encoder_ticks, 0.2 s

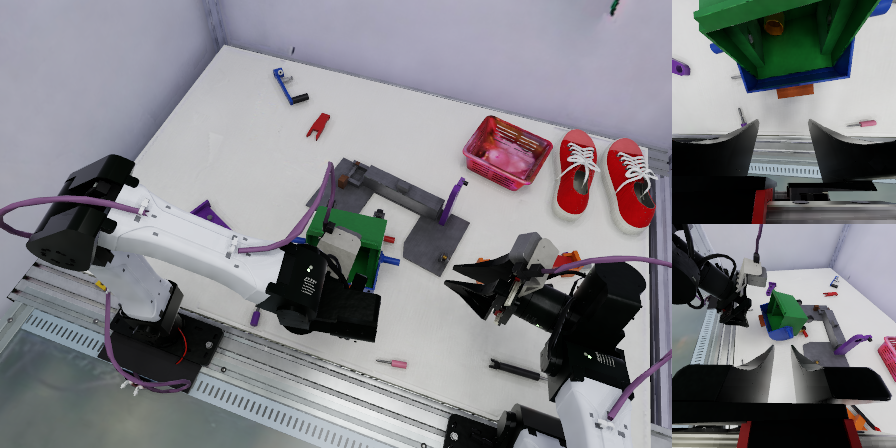R joints -1 42 19 5 -76 -20, 186 -145 182, 24 97 -8, 97 -24 4, 26. L joints -81 90 61 -59 -36 -76, 113 58 79, 59 7 -81, -5 -99 -12, 78. Camera -153 -67 800, 50 17 -85, 33 -94 1
2036,2525,2266,2108,1185,1824,26,1131,3075,2741,1376,1638,1188,78

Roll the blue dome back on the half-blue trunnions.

2038,2520,2246,2110,1192,1834,26,1103,3104,2747,1376,1523,1084,78
